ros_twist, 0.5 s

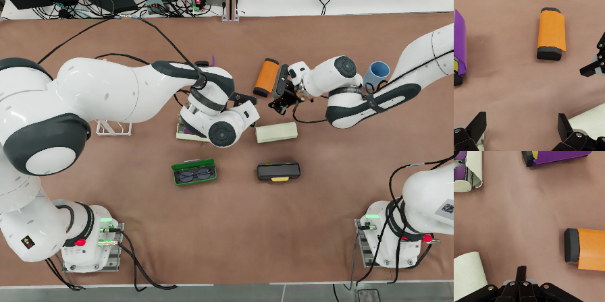R 443 -144 84, 16 47 -87, 96 -26 4, 0. L 386 -9 120, 59 -17 -79, -28 -96 -1, 89. Camera -97 36 1024, 35 0 -94, -1 -100 -1

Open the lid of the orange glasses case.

right_twist: {linear: {x: 0.111, y: -0.065, z: -0.003}, angular: {x: 0.04, y: 0.03, z: -0.14}}
right_gripper: {position: 0.000}
left_twist: {linear: {x: 0.103, y: -0.063, z: -0.034}, angular: {x: 0.01, y: 0.01, z: -0.05}}
left_gripper: {position: 0.088}
